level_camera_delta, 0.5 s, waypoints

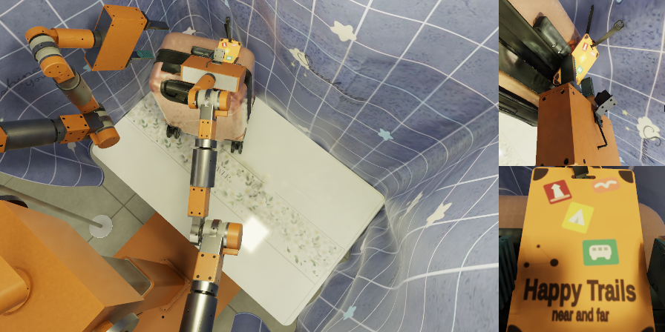R -71 1012 628, 19 63 75, 97 -1 -24, 64. L -241 868 594, 63 65 42, 54 -76 36, 88. Camera 1439, 0 96 29, 100 0 0

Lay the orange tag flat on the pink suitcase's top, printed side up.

R505503499501500500489 L502504498500500500499
